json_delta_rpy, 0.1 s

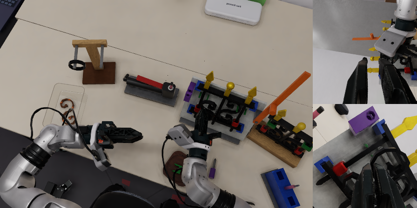R 371 -68 149, 99 17 -3, 11 -53 84, 4. L 235 69 217, 26 -95 16, -4 -18 -98, 15. Camera 75 -34 922, 34 12 -93, 32 -95 0

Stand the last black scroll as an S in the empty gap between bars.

{"right": {"grip": 0.00}}
